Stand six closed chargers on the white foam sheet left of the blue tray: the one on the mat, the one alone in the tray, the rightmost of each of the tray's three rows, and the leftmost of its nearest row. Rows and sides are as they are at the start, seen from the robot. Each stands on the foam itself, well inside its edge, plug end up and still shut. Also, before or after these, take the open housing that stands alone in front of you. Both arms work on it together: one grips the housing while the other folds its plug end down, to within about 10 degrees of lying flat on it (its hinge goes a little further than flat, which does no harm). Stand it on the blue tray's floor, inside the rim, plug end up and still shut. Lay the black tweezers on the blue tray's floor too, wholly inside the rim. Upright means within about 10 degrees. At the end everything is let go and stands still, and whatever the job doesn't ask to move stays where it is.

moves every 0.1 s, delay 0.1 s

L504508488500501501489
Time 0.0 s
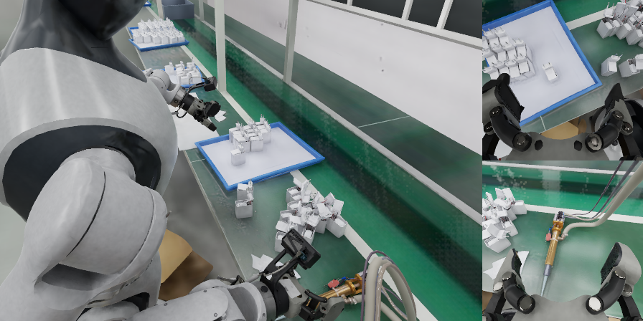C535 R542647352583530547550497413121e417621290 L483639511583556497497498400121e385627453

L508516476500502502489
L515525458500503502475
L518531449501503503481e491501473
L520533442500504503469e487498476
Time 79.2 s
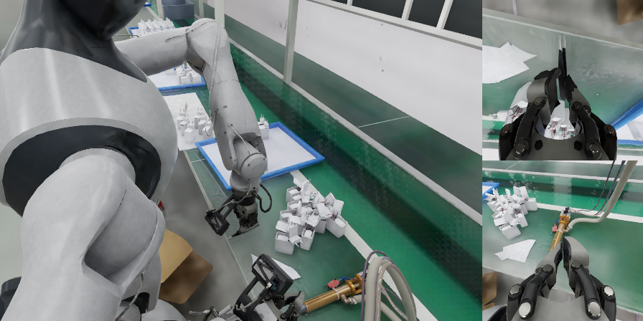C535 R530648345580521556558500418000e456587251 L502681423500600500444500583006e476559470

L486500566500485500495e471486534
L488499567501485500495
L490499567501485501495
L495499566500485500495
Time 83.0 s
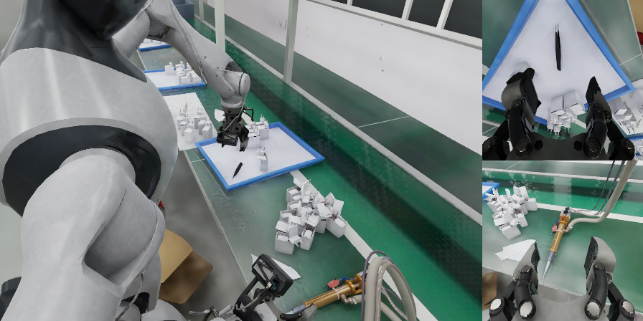C535 R530648345580521556558500418070e456587251 L494664507500600500405500532069e438546499

hold
hold
hold
hold
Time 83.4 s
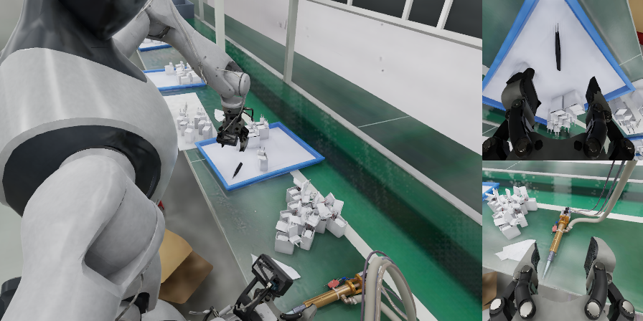C535 R530648345580521556558500418070e456587251 L494664506500600500405500532069e438546499

hold
hold
hold
hold
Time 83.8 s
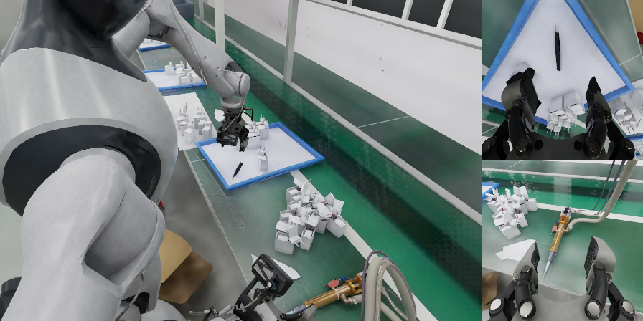C535 R530648345580521556558500418070e456587251 L494664506500600500405500532069e438546499

done
